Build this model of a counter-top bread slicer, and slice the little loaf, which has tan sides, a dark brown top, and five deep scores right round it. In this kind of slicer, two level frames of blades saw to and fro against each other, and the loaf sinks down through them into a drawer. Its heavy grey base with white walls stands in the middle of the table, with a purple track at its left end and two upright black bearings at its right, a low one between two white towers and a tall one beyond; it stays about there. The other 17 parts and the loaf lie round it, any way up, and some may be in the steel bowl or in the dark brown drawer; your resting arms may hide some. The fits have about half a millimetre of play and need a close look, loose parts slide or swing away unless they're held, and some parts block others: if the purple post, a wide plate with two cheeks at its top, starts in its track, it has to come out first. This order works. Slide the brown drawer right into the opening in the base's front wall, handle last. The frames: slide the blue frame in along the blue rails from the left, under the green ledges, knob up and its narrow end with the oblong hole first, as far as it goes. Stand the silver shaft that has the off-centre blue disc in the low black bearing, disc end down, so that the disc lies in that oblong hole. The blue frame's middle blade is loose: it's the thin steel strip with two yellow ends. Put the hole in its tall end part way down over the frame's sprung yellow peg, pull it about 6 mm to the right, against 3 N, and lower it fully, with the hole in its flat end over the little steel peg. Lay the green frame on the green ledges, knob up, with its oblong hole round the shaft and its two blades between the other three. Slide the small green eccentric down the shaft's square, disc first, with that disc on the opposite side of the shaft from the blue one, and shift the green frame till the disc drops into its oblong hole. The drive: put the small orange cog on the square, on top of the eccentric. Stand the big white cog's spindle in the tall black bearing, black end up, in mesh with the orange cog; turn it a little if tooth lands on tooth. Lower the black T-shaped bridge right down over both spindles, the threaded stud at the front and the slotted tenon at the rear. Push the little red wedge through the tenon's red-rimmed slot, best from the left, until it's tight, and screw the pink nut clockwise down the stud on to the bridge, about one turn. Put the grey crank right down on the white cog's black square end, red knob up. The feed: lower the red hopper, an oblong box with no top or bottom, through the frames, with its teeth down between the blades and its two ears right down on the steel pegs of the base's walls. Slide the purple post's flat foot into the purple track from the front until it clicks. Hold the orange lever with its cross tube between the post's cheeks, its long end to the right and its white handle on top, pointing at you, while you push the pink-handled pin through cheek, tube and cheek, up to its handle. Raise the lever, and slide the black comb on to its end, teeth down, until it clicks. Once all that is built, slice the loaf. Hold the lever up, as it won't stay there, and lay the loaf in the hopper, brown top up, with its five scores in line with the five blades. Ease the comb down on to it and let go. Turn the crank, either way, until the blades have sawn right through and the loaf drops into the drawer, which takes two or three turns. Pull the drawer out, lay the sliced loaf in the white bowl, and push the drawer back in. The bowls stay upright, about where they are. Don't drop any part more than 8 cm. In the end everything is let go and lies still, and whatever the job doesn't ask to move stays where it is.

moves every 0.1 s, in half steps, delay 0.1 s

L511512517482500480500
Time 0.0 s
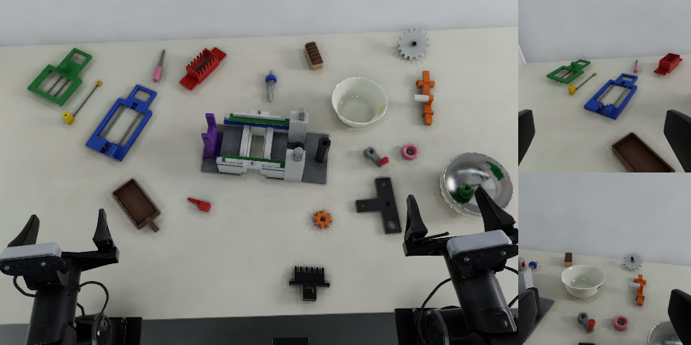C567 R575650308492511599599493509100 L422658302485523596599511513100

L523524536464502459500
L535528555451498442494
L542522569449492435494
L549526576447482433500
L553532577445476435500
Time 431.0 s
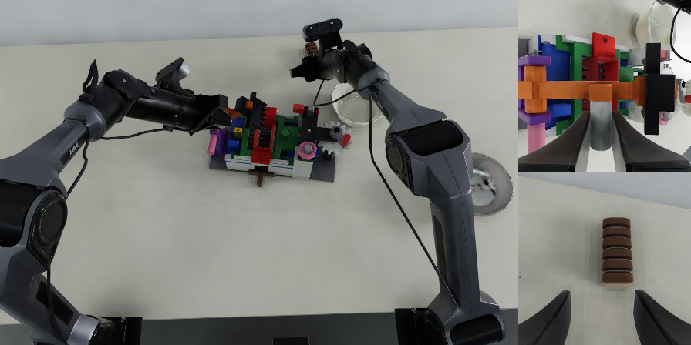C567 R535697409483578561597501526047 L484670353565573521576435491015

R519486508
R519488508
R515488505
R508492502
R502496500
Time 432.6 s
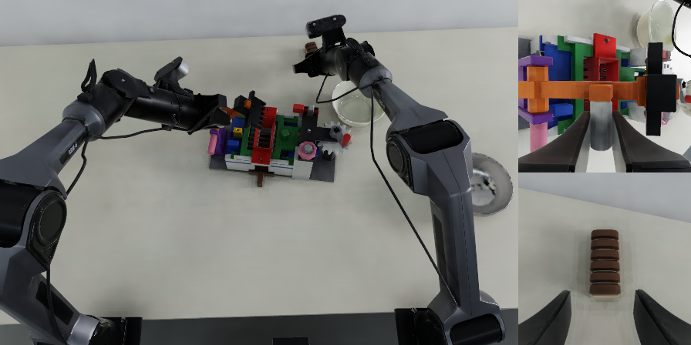C567 R537697412484576563597499525047 L484670354565573521576435491015

R500528520
R497520522
R498518518
R499518514
R500516508
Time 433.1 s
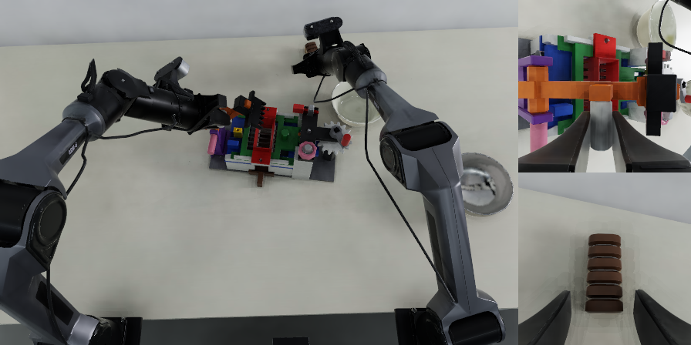C567 R536701416483575564596500526047 L484670354565573521576435491015

R500516508
R500516508
R500516508
R501514504
R502510502
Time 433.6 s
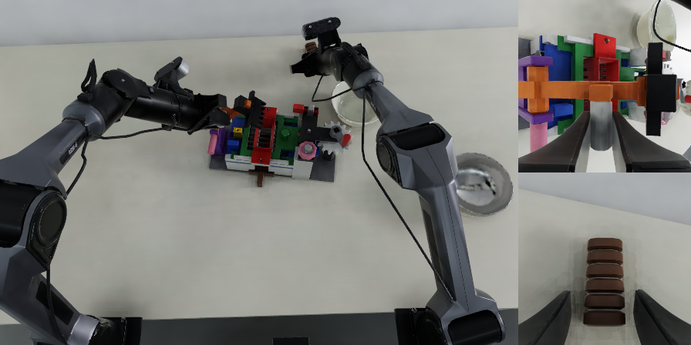C567 R535703418483575564596500526047 L484670354565573521576435491015

R502508500
R502506500
R502506500
R502506498
R502506498
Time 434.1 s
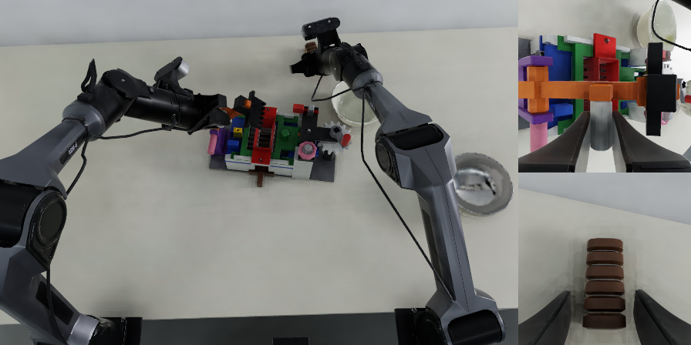C567 R535704418483575564596500526047 L484670354565573521576435491015

R502504498
hold
hold
hold
hold
R500498500500500500476
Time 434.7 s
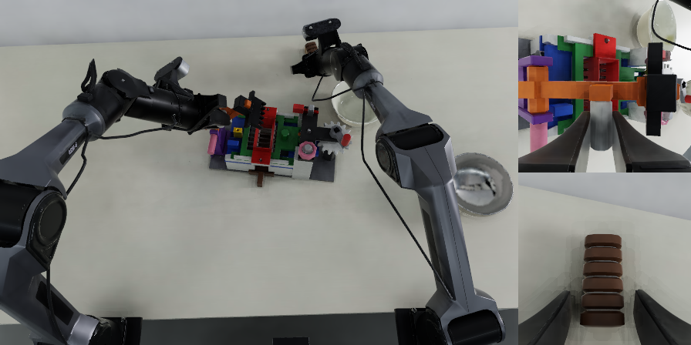C567 R536705418483576563597500526047 L484670354565573521576435491015

R500498502500502500476
R500498502500500500488
R500500500
hold
hold
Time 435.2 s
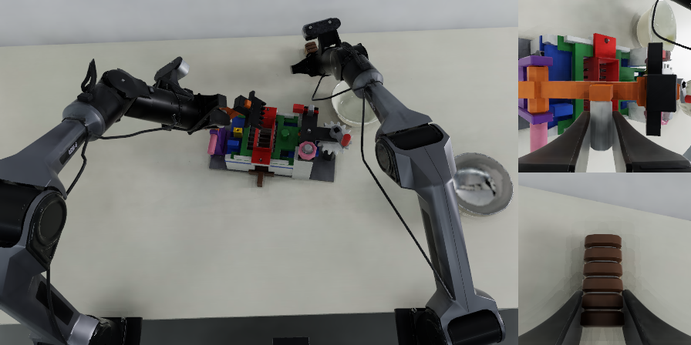C567 R536705418483576563597500526028 L484670354565573521576435491015

R500492500500500500506
R500484500
R500464500
R500446498
R500448500
R499458506
R499472506
R499482504
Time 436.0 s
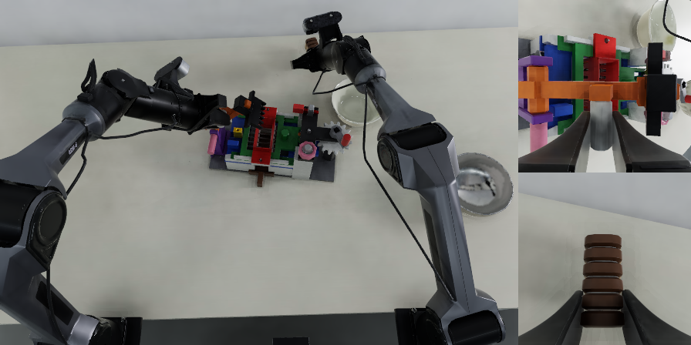C567 R536700418483577562597500526028 L484670354565573521576435491015

R500484502
R499484504
R499486504
R500490502
R500492502
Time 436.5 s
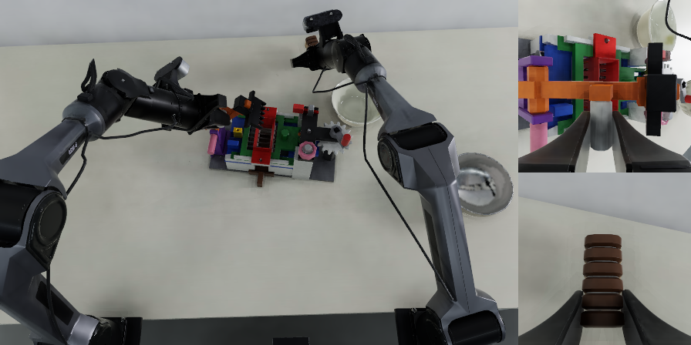C567 R536699418483576562597500526028 L484670354565573521576435491015

R500496500
hold
hold
hold
hold
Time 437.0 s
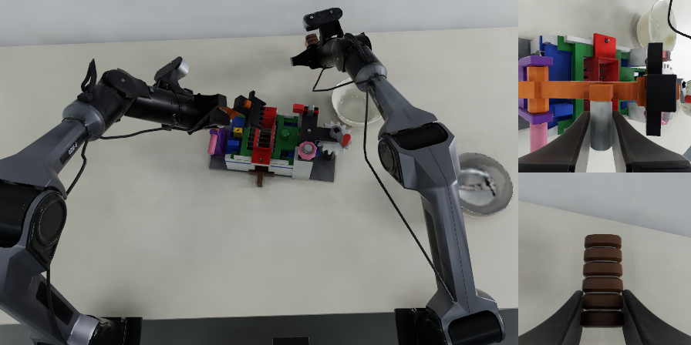C567 R536697418483576563597500526028 L484670354565573521576435491015

hold
R542500487494524501500
R585496476487546501500
R620492467487566503500
R637490463487572501500
R643496456489576502500
R642500451492578500500
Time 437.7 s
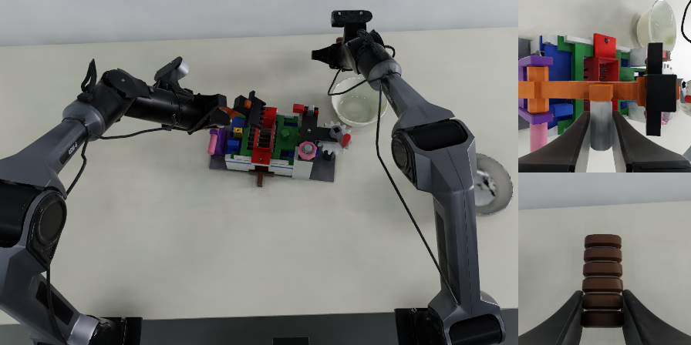C567 R554695413504580560600502491028 L484670354565573521576435491015

R641508445496580499500
R640512441499582496500
R639518436504582493500
R640520432506582489500
R641524429512582484500
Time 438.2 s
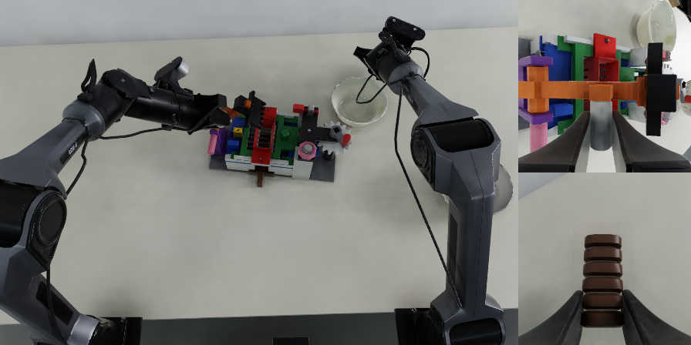C567 R582696402536580548580501440028 L484670354565573521576435491015

R641526425514582481500
R598518446510556484500
R554510469505530489500
R519510486497508493500
R506512489495502495500
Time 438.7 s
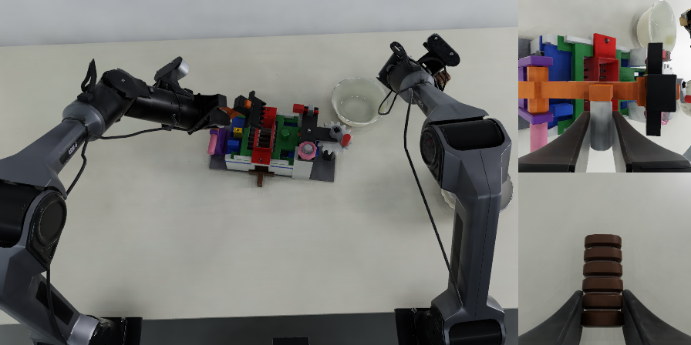C567 R601698392558573537550504413028 L484670354565573521576435491015

R506512489493502494500
R506512489493502494500
R506510491495500495500
R503506497
hold
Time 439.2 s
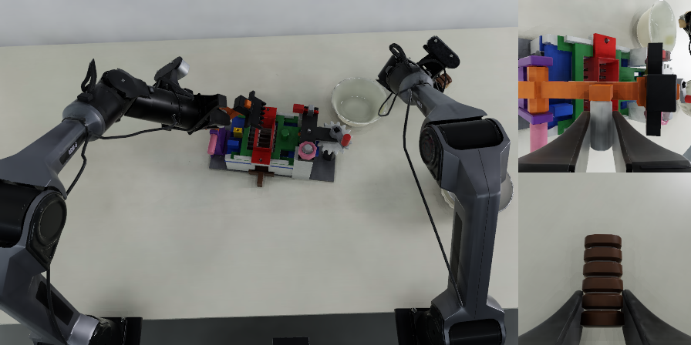C567 R602699391560572535549501413028 L484670354565573521576435491015

hold
hold
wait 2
R500512500
R500524500
R498528500
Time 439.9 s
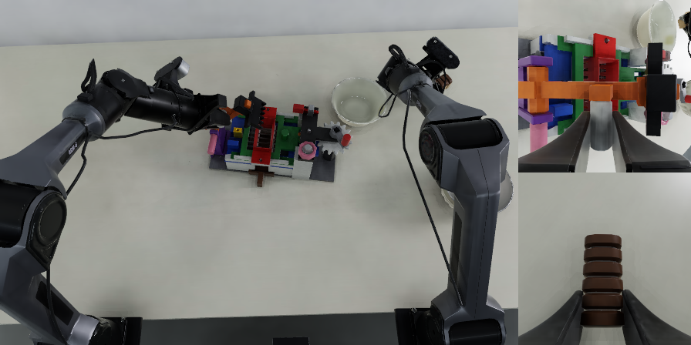C567 R603700391561572534549500413028 L484670354565573521576435491015

R498528502
R495522503
R495518505
R495512505
R495508505
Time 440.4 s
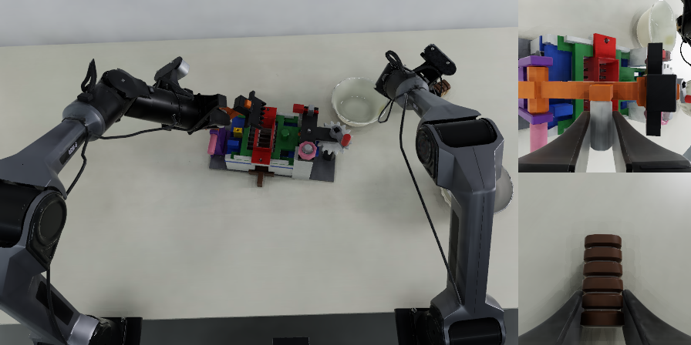C567 R603704390562571533548499412028 L484670354565573521576435491015

R495506505502498502514
R493506505502498502512
R495506503502498502507
R498502502
R498502502
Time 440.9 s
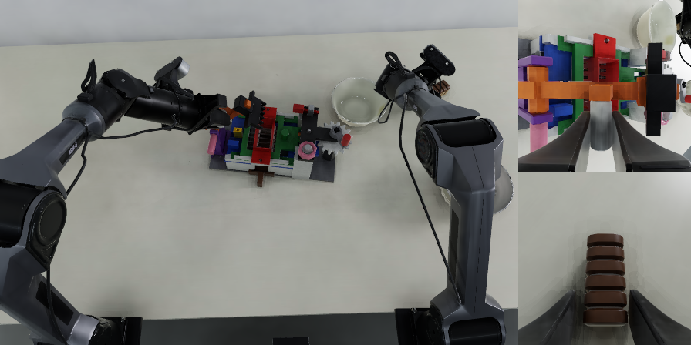C567 R603705391561572534549500413039 L484670354565573521576435491015

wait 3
R495492497
R487486493
R475470484
R466452478
R476458480
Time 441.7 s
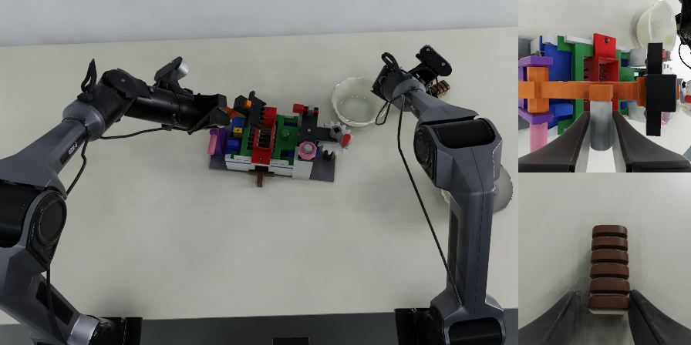C567 R600704390560572535551500414039 L484670354565573521576435491015

R489472485
R507484487507524524508
R521486486512546546508
R527480490519562564513
R528476496523566571509
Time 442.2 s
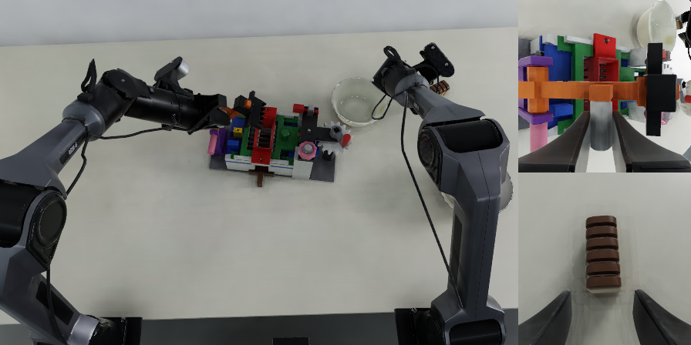C567 R598700387554579531538510408049 L484670354565573521576435491015

R526474495523564571513
R521474496523564571509
R518474502523564573512
R518472504523564573509
R518472504521564572516
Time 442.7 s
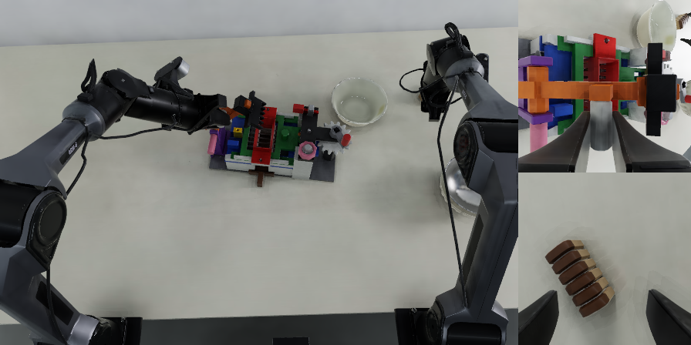C567 R603699385524594524481529406069 L484670354565573521576435491015

R518470504521564572512
R518470504519564574506
R519468506521564574500
R517468506518564576500
R516468503518564576500
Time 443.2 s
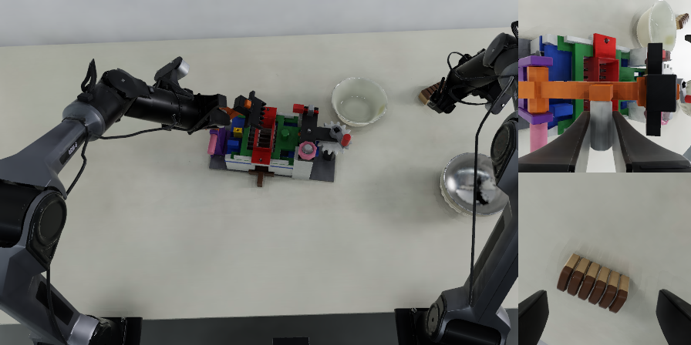C567 R607696385490594533430517430082 L484670354565573521576435491015

R508474502511544552500
R502480502506522528500
R497484503504508511500
R496486501503502507500
R494486501503502507500
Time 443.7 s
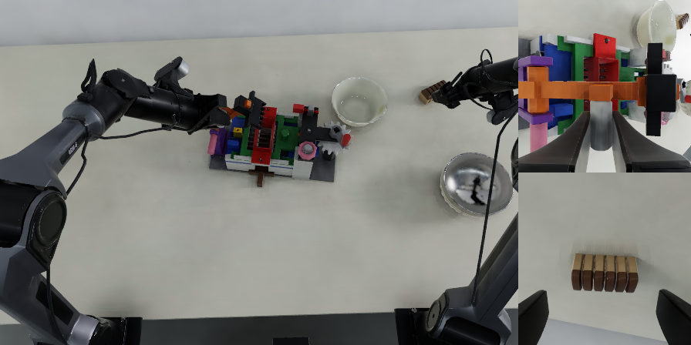C567 R609694386476588542414501449082 L484670354565573521576435491015

R494488501
R498490500
R500494498
hold
hold
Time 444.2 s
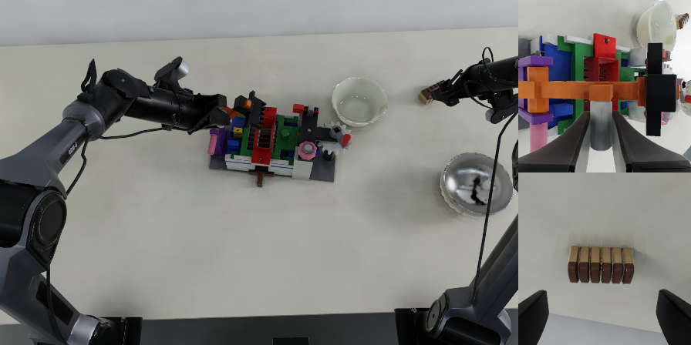C567 R607693386474587543413499450082 L484670354565573521576435491015

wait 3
R498518508498502500500
R497532514496504499500
R496536518496504499500
R494536519
R493530521
R495526521
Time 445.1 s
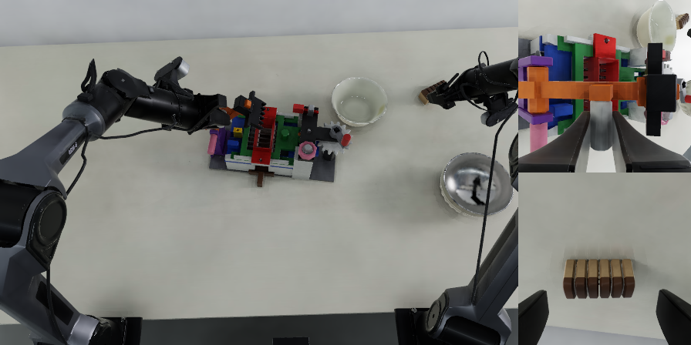C567 R607697386473587541413496452082 L484670354565573521576435491015

R498522520
R498520520
R498520520
R498520520
R498518518
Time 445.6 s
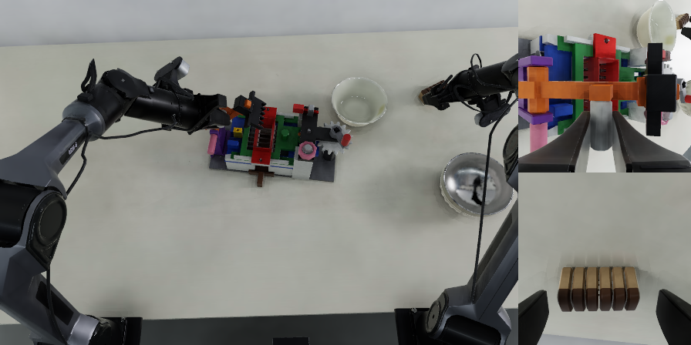C567 R606701388474588540413496451082 L484670354565573521576435491015

R499512516
R499506514
R499504512
R499504512
R501504513
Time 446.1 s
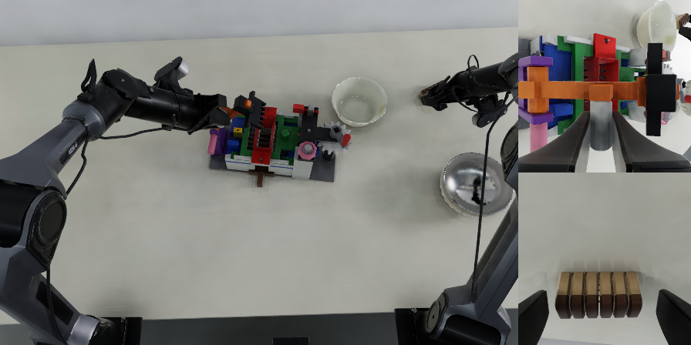C567 R606703389474588541413497451082 L484670354565573521576435491015

R500502510
R501502504
hold
hold
hold
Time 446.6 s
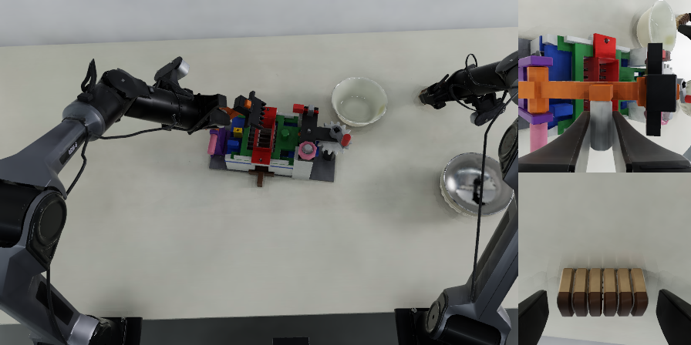C567 R606703390475587542412498452082 L484670354565573521576435491015

hold
R500502500498500500477
R500502500500500500477
R500500500500500500488
hold
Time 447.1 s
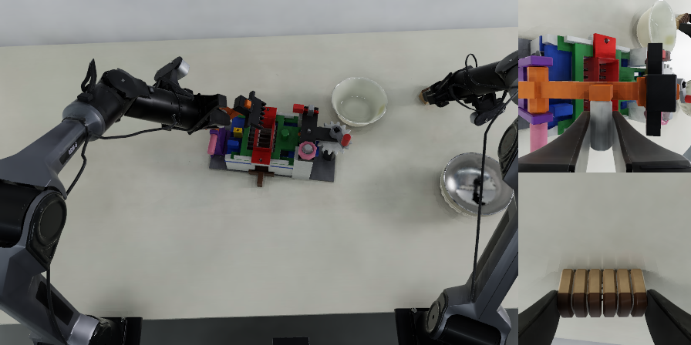C567 R606703391475587542412498452064 L484670354565573521576435491015

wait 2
R500492498500500500506
R500484498
R498466498
R497446497
R498448500
R498462502
R498478502
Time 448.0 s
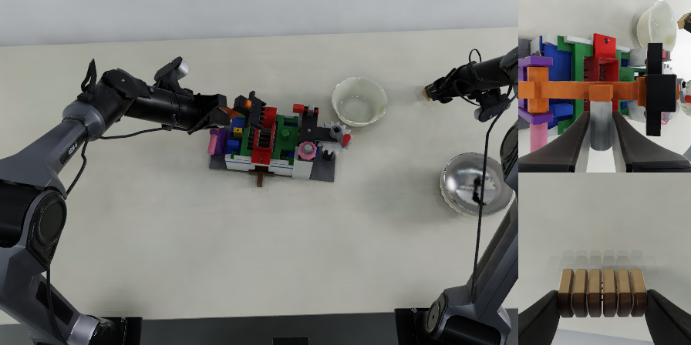C567 R606699390476588542412499452064 L484670354565573521576435491015

R496484499
R498486500
R498486502
R498486502
R498490502
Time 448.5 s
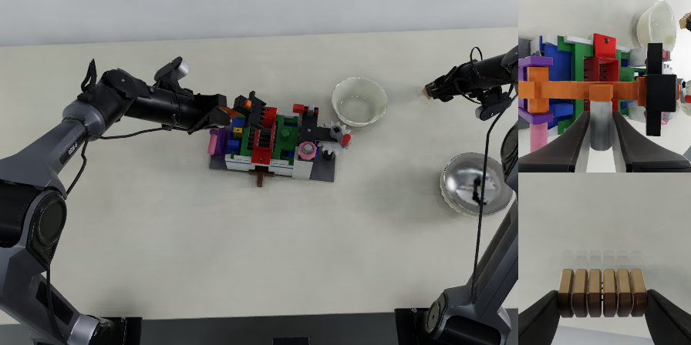C567 R606697390476588542412498452064 L484670354565573521576435491015

R500494500
hold
hold
hold
R451478479498482500500
R405456457494466501500
